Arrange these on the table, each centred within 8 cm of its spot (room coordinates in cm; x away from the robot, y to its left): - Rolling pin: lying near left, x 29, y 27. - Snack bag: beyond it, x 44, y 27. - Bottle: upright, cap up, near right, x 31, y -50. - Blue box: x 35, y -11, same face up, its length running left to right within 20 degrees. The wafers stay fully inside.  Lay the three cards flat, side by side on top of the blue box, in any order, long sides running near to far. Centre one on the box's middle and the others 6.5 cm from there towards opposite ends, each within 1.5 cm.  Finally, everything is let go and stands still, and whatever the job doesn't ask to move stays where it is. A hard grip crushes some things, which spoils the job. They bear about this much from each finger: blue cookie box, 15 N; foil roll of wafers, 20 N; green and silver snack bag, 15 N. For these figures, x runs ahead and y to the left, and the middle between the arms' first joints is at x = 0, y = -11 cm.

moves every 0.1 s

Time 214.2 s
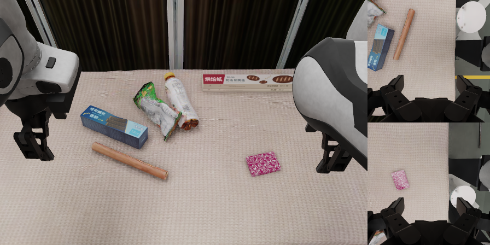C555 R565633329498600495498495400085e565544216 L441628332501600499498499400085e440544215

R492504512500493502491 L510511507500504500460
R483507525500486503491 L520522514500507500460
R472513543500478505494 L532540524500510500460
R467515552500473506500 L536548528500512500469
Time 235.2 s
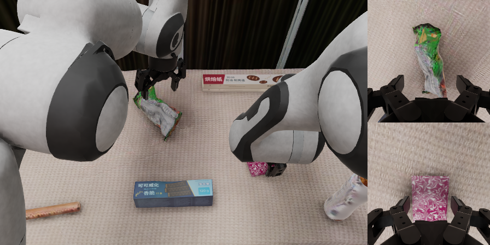C555 R559703360500600500525500403067e558549292 L484678402487599491584515552084e461562305

L501500510501490501500
L500500503
hold
hold
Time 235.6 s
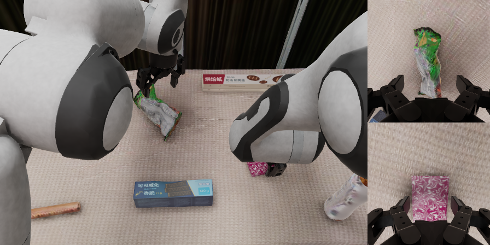C555 R559703360500600500525500403067e558549292 L484678404488599491581515557084e462563306

hold
hold
hold
hold
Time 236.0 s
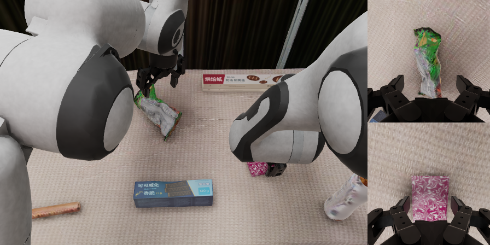C555 R559703360500600500525500403067e558549292 L484678404487599491581515557084e462563306

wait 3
L498512496500499500500
L496523492500497500500
L494534492500497500500
L495535495
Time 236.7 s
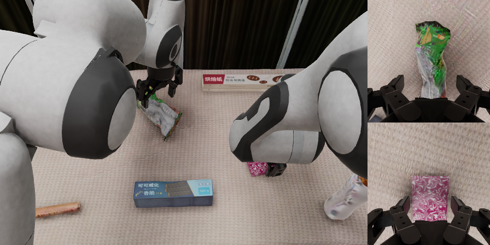C555 R559703360500600500525500403067e558549292 L482688401488599490579516559084e463565307

L496531498
L497529498
L498522499
L498517499
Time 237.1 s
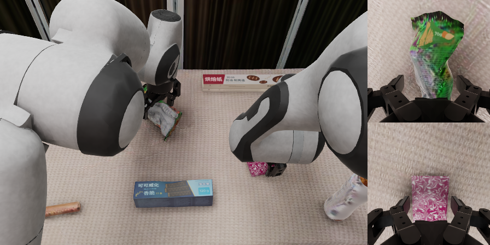C555 R559703360500600500525500403067e558549292 L481699400487599491579516559084e464569311

L500507500500500500477
L500502501500500500477
L500499501500500500480
L500500500500500500489
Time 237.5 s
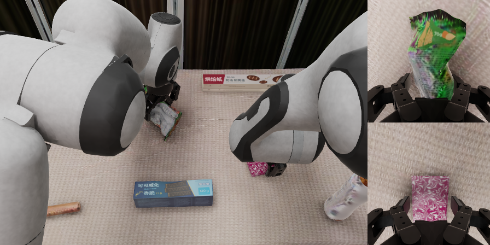C555 R559703360500600500525500403067e558549292 L481700400487599491579516559062e464570311

hold
hold
hold
hold
R500500500500500500477 L487500493
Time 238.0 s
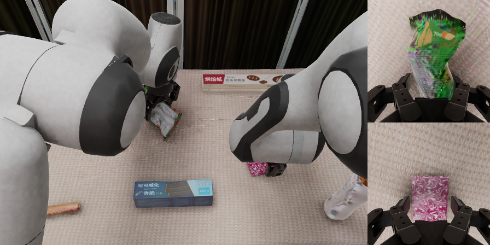C555 R559703360500600500525500403065e558549292 L480700400487599491579516559061e463569311

R500500500500500500477 L474500486
R500500500500500500480 L460499479
R500500500500500500489 L457499477500502500500
R499486500500499500490 L458499476
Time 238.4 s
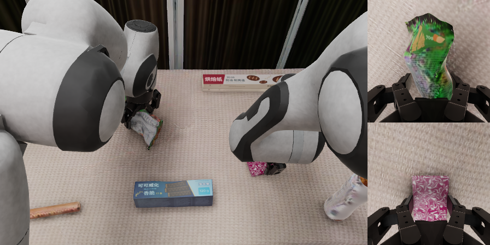C555 R559702360500600500525500403054e558548291 L465700391487599490580516558061e458563307

R499472499500499500490 L458500477
R480463491499488501490 L458499478
R462466483497477501490 L457499478
R446480478497471502490 L458499478
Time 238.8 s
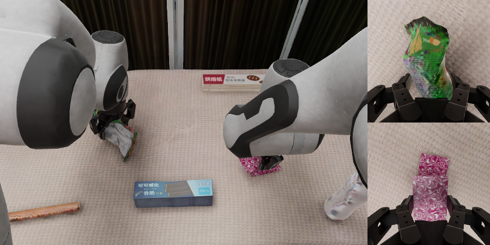C555 R548690356499600498548499412054e558543280 L447700382487599490580516558061e452557303

R445487479497469502490 L458500477
R447491478497469502490 L458500477500502500500
R445490478497468502490 L457499478
R444490479498468502490 L457499479
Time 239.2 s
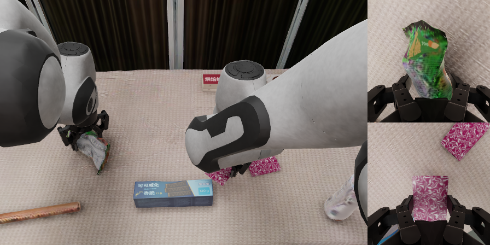C555 R524686346498600493584498445054e555541274 L429700372487599490580516557061e446553299

R445491479497468502490 L457499478
R446493479497468502490 L458500478
R445494480497468502490 L458499478
R456506485498475502490 L465499482
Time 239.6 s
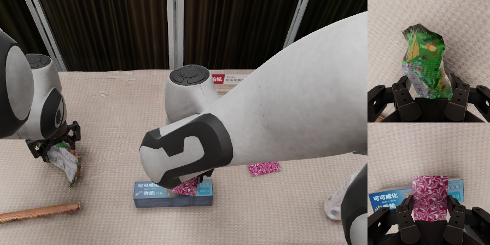C555 R501684337500599489600499490054e550542273 L411700362487599490580516557061e440551296

R468517489498482501490 L472499486
R488521497499491500490 L487500494
R497517501 L496500499
R502506502 L502500501
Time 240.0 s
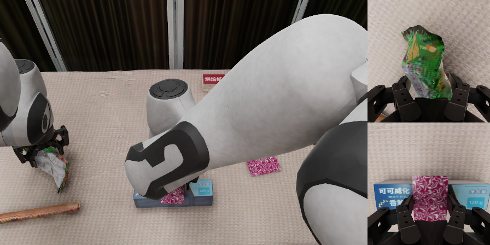C555 R495691335500599487600500502054e545545279 L406700360487599490581516557061e438550295

hold
R501498500
R501498500
hold
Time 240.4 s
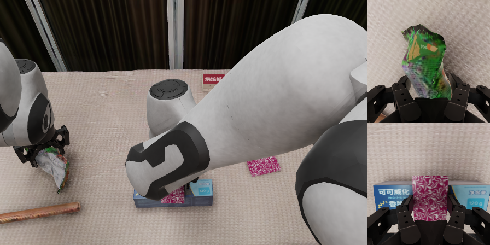C555 R495691335500599488600500502054e545545279 L406700360487599490581516557061e438550295

hold
hold
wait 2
R500500500500500500514 L500500500500500500524
R500500500500500500513 L500500500500500500524
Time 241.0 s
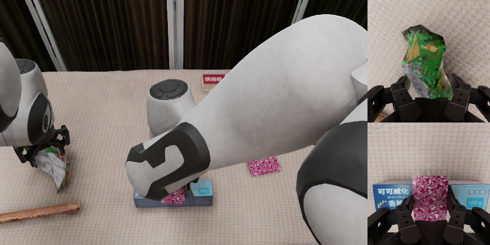C555 R495691335501599488600500502058e545545279 L406700360487599490581516557068e438550295

R500500500500500500513 L500500500500500500521
R500500500500500500505 L500500500500500500512
R503488503500502500500 L502486501
R507476506500504500500 L503473502
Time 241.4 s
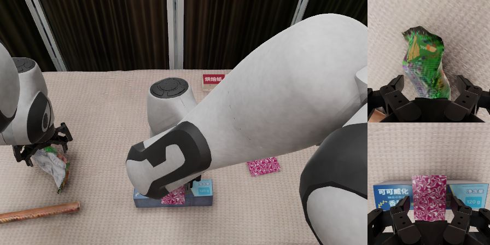C555 R496688336501599488600499500067e546544278 L407697360487599491581516557085e437549292

R528480513501516499500 L505452502501500499500
R547494517502528499500 L505443501
R560510519503532498500 L501441497503500494500
R556510519503532499500 L497444495505500491500
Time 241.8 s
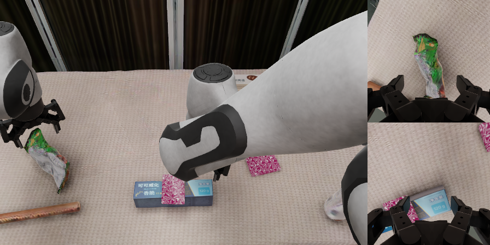C555 R516686343499600491592498460067e553542274 L408673362492600495581509558085e435541274

R551507519503531498500 L495459494506500491500
R553509520503531498500 L498472494504500493500
R555513520503531498500 L503490498501501496500
R554516520502531498500 L502499500
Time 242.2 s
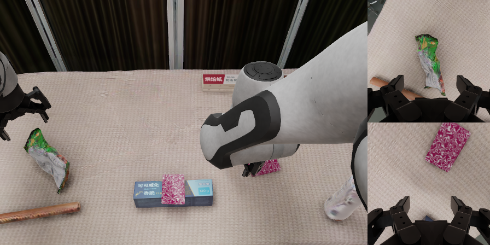C555 R539690352498600496562498422067e557542278 L406663360500600500582500558085e433538263

R551516520502530498500
R549514520503529498500
R537511515502522499500
R526509510501515499500
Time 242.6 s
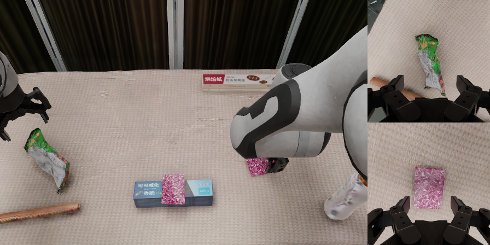C555 R558695358500600499529499404067e559545285 L406663360500600500582500558085e433538263

R509505506501507500500
R501502504
R498502500
hold
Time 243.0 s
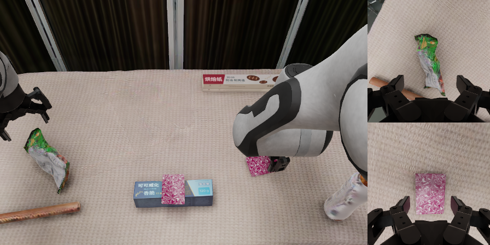C555 R559696360500600500525500403067e559546286 L407664360500600500582500557085e433538263

hold
hold
R500512500
R500523499
R500524500
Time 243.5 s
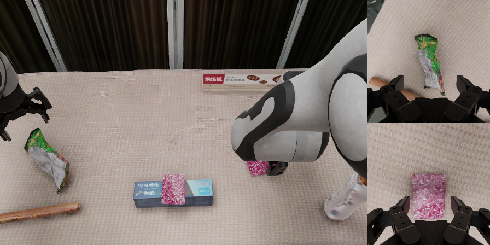C555 R559701359500600500525500403067e559548290 L407664360500600500582500557085e433538263

R500515502
R500502503
hold
hold
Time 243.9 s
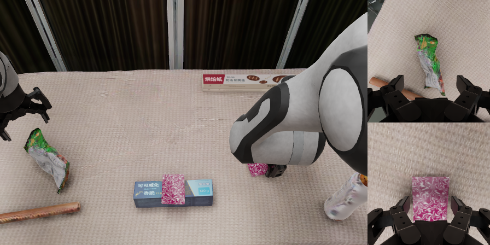C555 R559704359500600500525500403067e558550293 L407664360500600500582500557085e433538263

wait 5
R500499500
R500498500
R500498500500500500477
R500499499500500500477
R500501499500500500480
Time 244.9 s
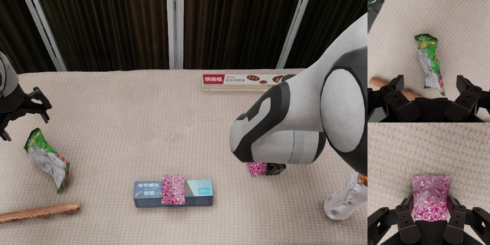C555 R559703360500600500525500403050e558549292 L407664360500600500582500557085e433538263

R500501499500500500489
R499489498
R499475497
R478465492499490500500
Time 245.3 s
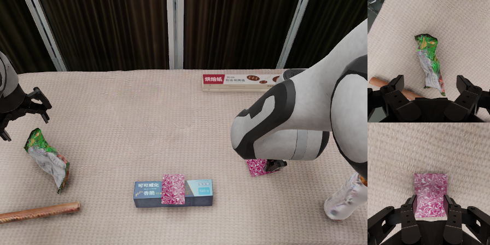C555 R558697359499600500528500404044e559547287 L407664360500600500582500557085e433538263

R458466487498480501500
R442481482498475501500
R442488483498474501500
R445491483498474501500
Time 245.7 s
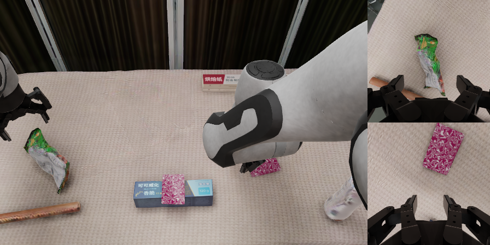C555 R535689351499600496562498421044e556542277 L407664360500600500582500557085e433538263

R443490483498473502500
R442490484498473502500
R442492484498474502500
R442492484498474502500
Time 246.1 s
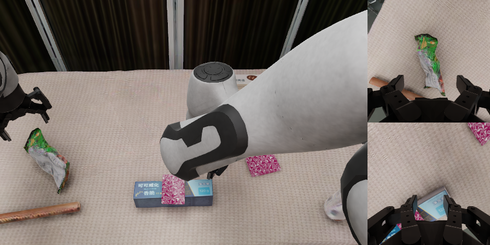C555 R510685343498600493588498453044e551542275 L407664360500600500582500557085e433538263

R441494484497473502500
R441496484497473502500
R441496486498474502500
R453506488498479501500
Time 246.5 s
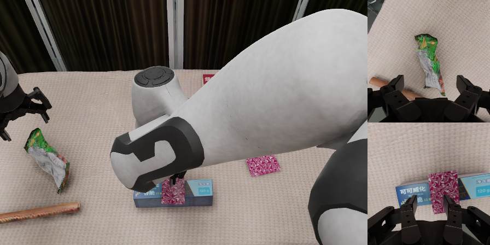C555 R486684336499599489600500491044e545544277 L407664360500600500582500557085e433538263

R465516491499484500500
R484521499500492500500
R495517503
R502506503
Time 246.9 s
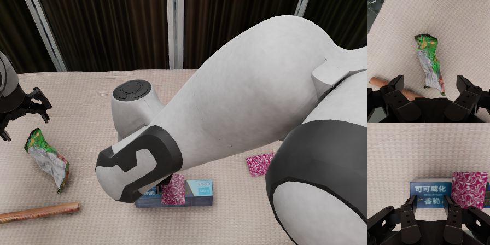C555 R479691334500599487600500501044e540548283 L407664360500600500582500557085e433538263

hold
hold
hold
R503486502500502500523
